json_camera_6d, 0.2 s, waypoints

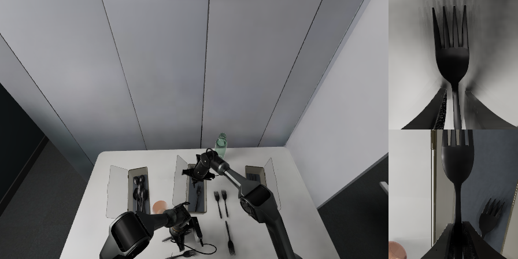R 0 263 967, -29 63 72, 96 18 23, 7. L -86 485 863, -16 72 68, 34 69 -64, 14. Camera 976, 1 -68 -73
{"right": {"position": [0.000, 0.263, 0.967], "rotation": [-0.016, -0.755, 0.656, 0.956, 0.181, 0.232], "gripper": 0.007}, "left": {"position": [-0.086, 0.485, 0.863], "rotation": [0.926, -0.129, 0.355, 0.341, 0.687, -0.641], "gripper": 0.014}}

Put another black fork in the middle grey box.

{"right": {"position": [0.000, 0.282, 0.990], "rotation": [-0.014, -0.757, 0.653, 0.955, 0.184, 0.233], "gripper": 0.000}, "left": {"position": [-0.088, 0.487, 0.863], "rotation": [0.925, -0.124, 0.359, 0.341, 0.689, -0.640], "gripper": 0.000}}
